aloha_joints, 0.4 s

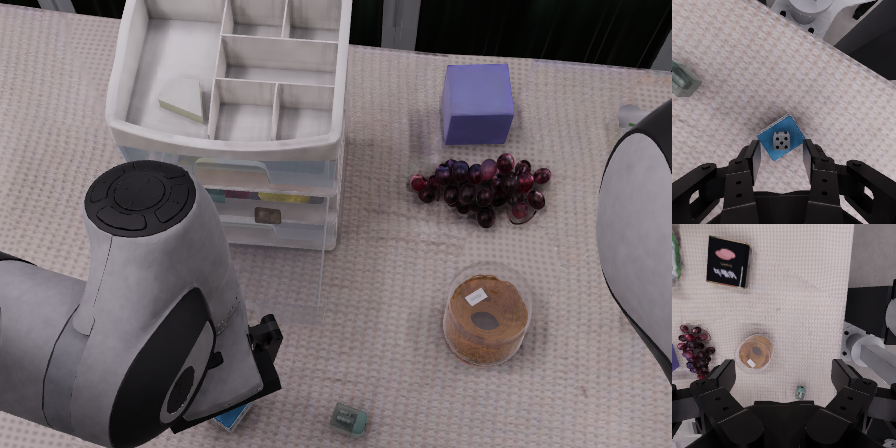R joints 1 -40 0 -152 1 113 46, 336 -241 311, 1 1 -100, -100 1 -1, 85. L joints -18 -2 -8 -165 -15 158 92, 299 101 55, -9 -5 -99, -50 87 0, 38. Camera 96 -33 826, 45 5 -89, 11 -99 0
[-0.310, -0.038, -0.145, -2.876, -0.256, 2.766, 1.612, 0.44, 0.012, -0.705, 0.005, -2.657, 0.018, 1.965, 0.801, 1.00]

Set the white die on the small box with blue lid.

[-0.297, -0.279, -0.143, -2.874, -0.218, 2.524, 1.573, 0.45, 0.012, -0.705, 0.005, -2.657, 0.018, 1.965, 0.801, 1.00]
